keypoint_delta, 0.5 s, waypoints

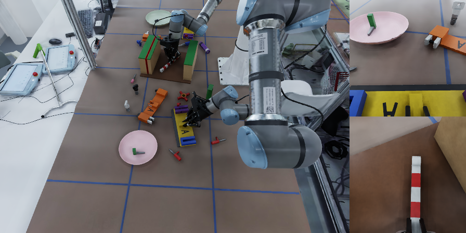R -32 998 1177, -16 96 -22, -80 1 61, 14. L 54 999 661, -70 71 -10, -15 0 99, 21. Camera 1026, 0 82 58, 100 0 0

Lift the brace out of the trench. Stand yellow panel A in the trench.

R501384500487500509509500492 L491425533504500478498500520
